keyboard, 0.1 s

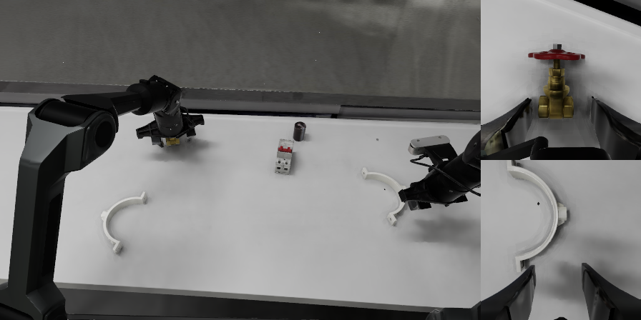R 369 629 419, -3 96 26, 98 -2 18, 45. L -182 675 648, -8 94 33, 96 -1 26, 63. Camera 696, -1 76 65, 100 1 0

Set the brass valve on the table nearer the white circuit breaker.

R> x1 L> d1 f22 s2 k1 x1
